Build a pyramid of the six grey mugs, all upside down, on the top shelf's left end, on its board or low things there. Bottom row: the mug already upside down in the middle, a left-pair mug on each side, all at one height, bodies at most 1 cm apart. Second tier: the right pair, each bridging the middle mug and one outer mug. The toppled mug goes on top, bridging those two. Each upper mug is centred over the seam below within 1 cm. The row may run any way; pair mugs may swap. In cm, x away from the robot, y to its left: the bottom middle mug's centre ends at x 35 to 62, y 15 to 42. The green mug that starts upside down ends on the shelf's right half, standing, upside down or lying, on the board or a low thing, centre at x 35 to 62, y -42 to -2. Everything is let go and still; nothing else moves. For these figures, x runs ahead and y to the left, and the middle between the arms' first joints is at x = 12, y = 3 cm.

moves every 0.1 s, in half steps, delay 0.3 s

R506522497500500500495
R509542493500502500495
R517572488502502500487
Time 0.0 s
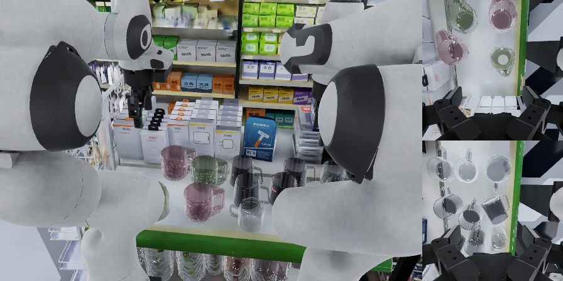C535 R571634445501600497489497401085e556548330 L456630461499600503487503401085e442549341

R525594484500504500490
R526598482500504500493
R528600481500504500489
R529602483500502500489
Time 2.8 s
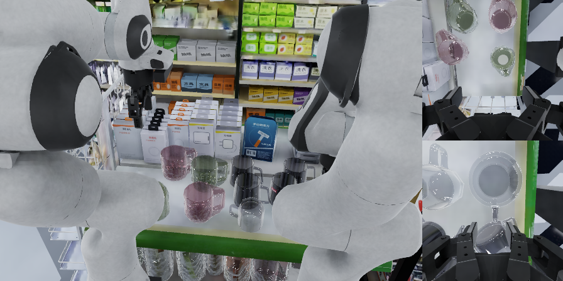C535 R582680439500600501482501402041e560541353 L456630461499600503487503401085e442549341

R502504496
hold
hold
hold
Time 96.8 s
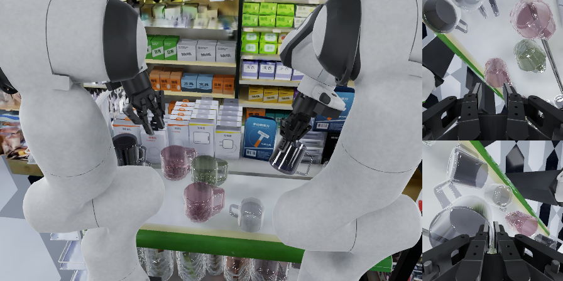C535 R552654460459588476427452451006e563541371 L463641466534591477566494575032e452541368

R454436484469536531494 L575466459513530445505
R455438488469536533494 L575466461515530444505
R455440494467536533494 L573466465519528444500
R455442496467534535494 L571464468521526444500
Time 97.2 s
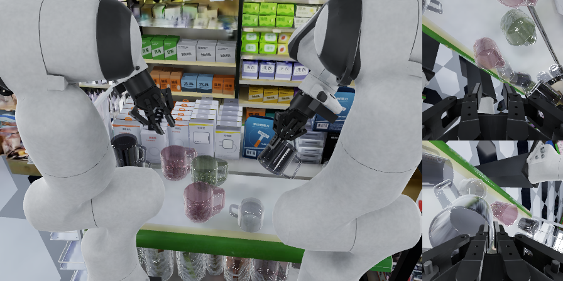C535 R544649457442577474428436472006e563541371 L471638462550583474572477565033e450541368

R458446500467532537494 L570464470523524444500
R458446504467532539494 L568464472525524446500
R462446507467530539494 L564462476527522445500
R465444511469530541494 L564462478529520445500
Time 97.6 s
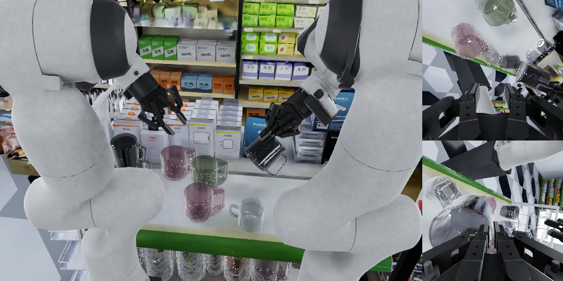C535 R536643458426563477437423494006e564541372 L480635460564572474571457555037e448541367

R469442517470528543494 L561462483531518445500
R472440521470528543494 L559462485531518445500
R478438524472526545494 L555462489533516445500
R482438528472524547494 L554462493535514447500
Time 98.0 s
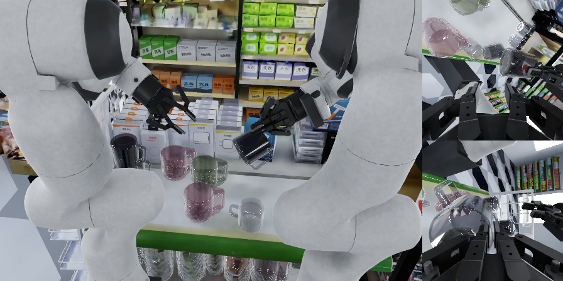C535 R529638461412545483453413514006e565541375 L487633459576561476564437544037e447541367

R489436533474524548494 L550462498535512447500
R495436537474522550494 L548462500537510446500
R504436540478522550494 L544462502538508448500
R509440537480518548494 L540462502538506452500
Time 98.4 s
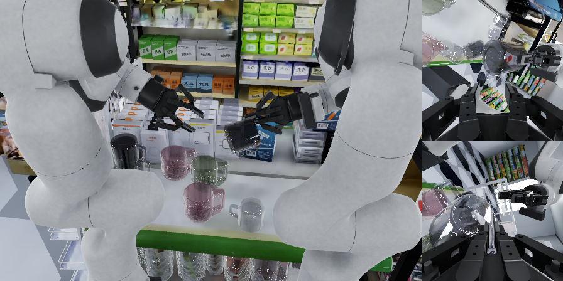C535 R525633466403525493474408531006e566542380 L493631459585548479552420530037e445541368

R512446527485512539494 L532466501531504459500
R516448521487508535494 L528466500527504465500
R518448517491506531494 L524466498525504468500
R517448515493504529494 L522466498523504470500
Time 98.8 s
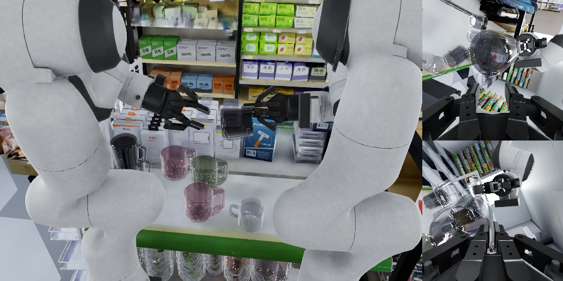C535 R524628473400504505499409541006e567544386 L497629461592535484537409517037e444541371

R517450513494504525494 L520466498522502472500
R515452511494502523494 L520468498518502474500
R515454509494500521494 L518468498518502476500
R515452509496500522494 L518468496518502476500
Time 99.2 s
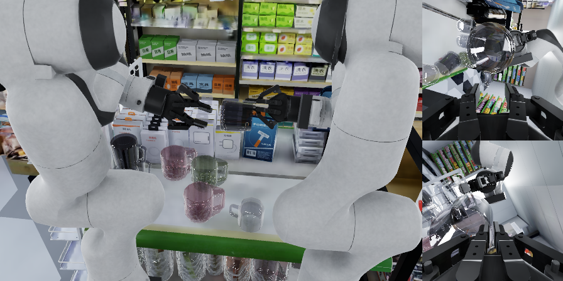C535 R525626477401492511512411544006e568545390 L499628461595528486530405508037e444541372

R517454507496500522494 L518468496518502476500
R514456503498498518494 L518470494514502479500
R514460499497496514494 L516472495512502481500
R512462497499494512494 L514472495511504483500
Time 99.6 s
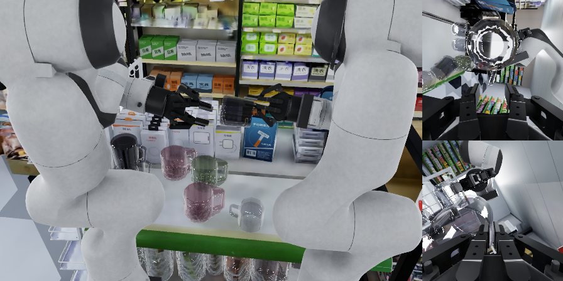C535 R526624479402486515519413545006e568546392 L500627462596525488526403504037e444540373

R510460495499494510494 L514472495511504483500
R510460495501494510494 L514470495509504483500
R510460497501494510494 L512476495507502485500
R508466497501496508494 L508486497505502492500
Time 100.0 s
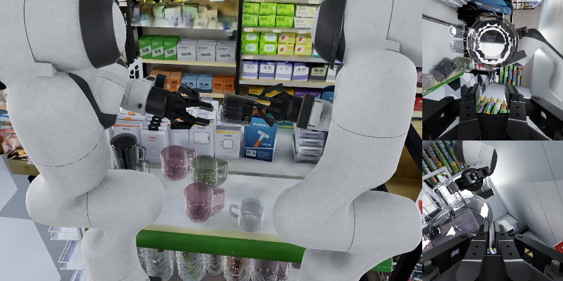C535 R527624480403484516522414546006e568546393 L500627462597523488524403502037e444540374

R506478497 L504494498
R502488498
R500496496
R498498496
